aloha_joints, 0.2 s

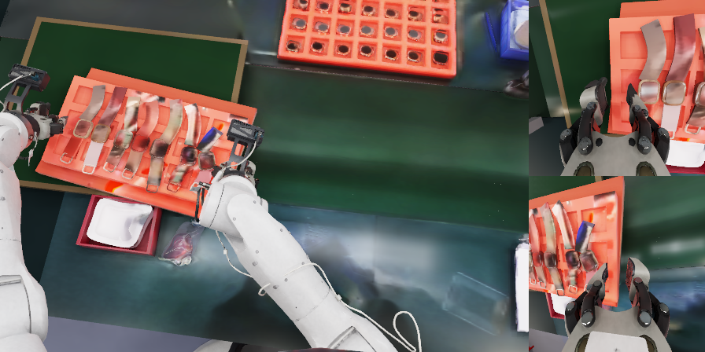R joints -50 -113 47 -62 -75 57 54, 492 150 132, 57 13 -81, -13 -96 -24, 32. L joints 45 -49 -84 -45 60 -30 -49, 560 579 129, 58 2 -82, -9 -99 -9, 31. Camera 210 50 1023, 29 4 -96, 13 -99 0
[0.781, -0.848, -1.471, -0.790, 1.043, -0.526, -0.860, 0.25, -0.870, -1.975, 0.818, -1.084, -1.306, 0.997, 0.943, 0.26]

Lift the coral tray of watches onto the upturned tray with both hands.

[0.978, -0.766, -1.590, -1.046, 0.919, -0.498, -0.982, 0.59, -1.033, -1.907, 0.803, -1.412, -1.612, 1.000, 1.249, 0.61]
